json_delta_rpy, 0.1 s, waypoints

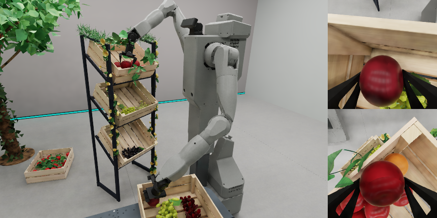R 519 -307 1266, 25 -5 -97, 96 -10 26, 89. L 510 340 551, 13 -42 -90, -99 -10 -10, 79. Camera 750 1244 1466, -31 -89 -34, -95 33 0

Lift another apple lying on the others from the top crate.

{"right": {"position": {"x": -0.1, "y": -0.9, "z": -8.9}, "rotation": {"roll": -0.2, "pitch": 0.4, "yaw": -0.1}, "grip": 0.98}, "left": {"position": {"x": 2.1, "y": -4.5, "z": -22.4}, "rotation": {"roll": 0.4, "pitch": 0.1, "yaw": 0.2}, "grip": 0.76}}
